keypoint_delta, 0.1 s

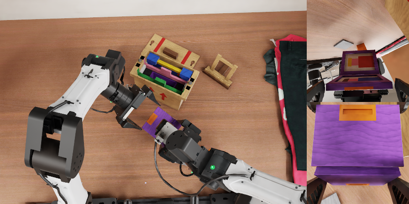R 56 794 198, -34 71 62, 62 -33 71, 83. L -17 758 244, 70 64 -32, 63 -34 70, 90. Camera 896, 0 93 36, 100 0 0

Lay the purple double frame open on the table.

R500500500526487530474514470 L505500493503497504501498494
